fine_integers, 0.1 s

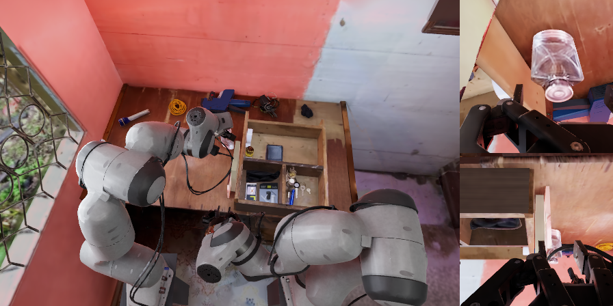R 206 11 184, 74 -9 -67, 12 99 0, 36. L 577 21 151, 39 -25 -89, 53 85 0, 88. Camera -134 -18 1224, 49 1 -87, 1 -100 0
20590,1066,18415,1359,23017,-588,3601,57733,2140,15101,7348,25733,-1827,8753

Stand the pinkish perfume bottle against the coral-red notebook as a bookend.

20573,1084,18412,1360,23015,-596,3572,58228,1913,14064,7334,25719,-1823,8760
